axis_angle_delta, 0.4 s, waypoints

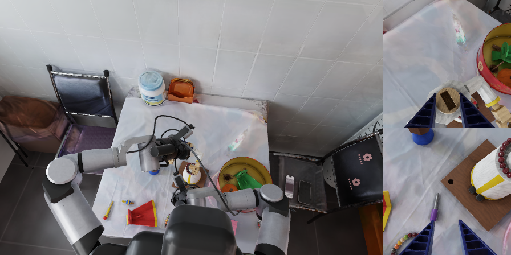R 308 52 130, 40 31 -86, 57 -82 -3, 33. L 480 38 297, 52 -49 -70, -69 -73 -1, 30. Camera 28 0 1264, 49 3 -87, 11 -99 2

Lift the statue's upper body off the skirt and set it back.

right position: -4.0 1.3 -5.5; rotation: -0.14 -0.17 -0.98 7.7; gripper: 3.2
left position: -3.4 -1.9 -4.0; rotation: 0.66 0.11 -0.74 0.7; gripper: 0.0
